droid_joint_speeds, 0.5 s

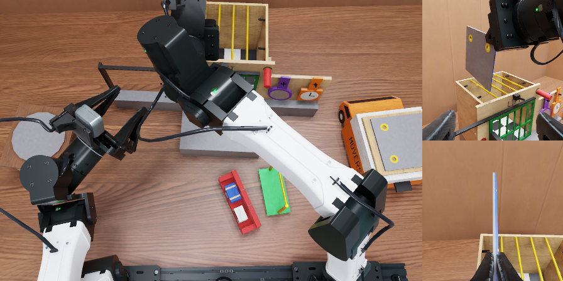R joints 47 113 114 -27 47 19, 462 58 358, 96 -6 -28, -6 -100 2, 4. L joints 10 57 24 45 50 -9, 311 178 306, 76 -64 14, -65 -76 1, 60. Camera 32 31 893, 33 0 -94, -2 -100 0

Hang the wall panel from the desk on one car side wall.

[-0.07, 0.12, -0.10, -0.06, -0.13, 0.18, 1.00, 0.00, 0.00, 0.00, 0.00, -0.01, -0.01, 0.36]
